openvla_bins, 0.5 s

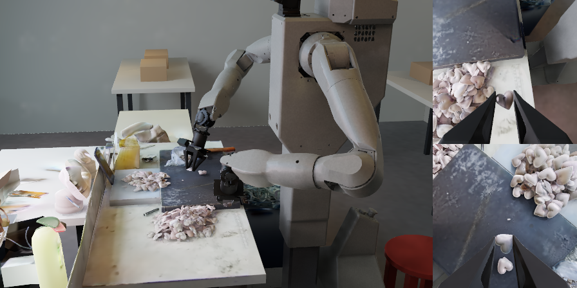R -105 97 2113, -29 96 -4, -75 -20 63, 30. L 39 205 1820, -3 63 78, 100 4 2, 32. Camera 865, 0 -94 -34

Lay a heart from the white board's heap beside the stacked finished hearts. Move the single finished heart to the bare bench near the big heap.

138 140 127 128 128 127 66 140 157 107 127 125 125 59
